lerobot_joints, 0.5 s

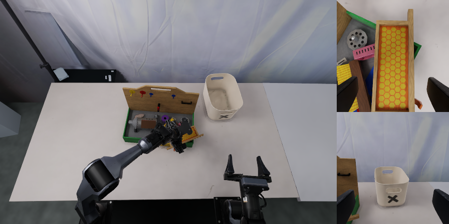R joints -4 0 -11 0 19 -2, 167 -309 288, 100 -9 -1, -9 -100 3, 100. L joints -48 114 -86 -2 40 22, 321 -77 136, 30 -36 -88, -91 -37 -16, 89. Camera -7 -1 988, 48 -3 -88, -2 -100 2
{"right_j1.pos": -4.2, "right_j2.pos": -0.4, "right_j3.pos": -10.9, "right_j4.pos": -0.1, "right_j5.pos": 18.8, "right_j6.pos": -2.2, "right_grip.pos": 100, "left_j1.pos": -48.5, "left_j2.pos": 114.2, "left_j3.pos": -86.2, "left_j4.pos": -2.2, "left_j5.pos": 40.3, "left_j6.pos": 22.4, "left_grip.pos": 90}

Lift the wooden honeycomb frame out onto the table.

{"right_j1.pos": -4.2, "right_j2.pos": -0.4, "right_j3.pos": -10.9, "right_j4.pos": -0.1, "right_j5.pos": 18.8, "right_j6.pos": -2.2, "right_grip.pos": 100, "left_j1.pos": -48.9, "left_j2.pos": 114.4, "left_j3.pos": -86.8, "left_j4.pos": -2.6, "left_j5.pos": 39.6, "left_j6.pos": 22.2, "left_grip.pos": 89}
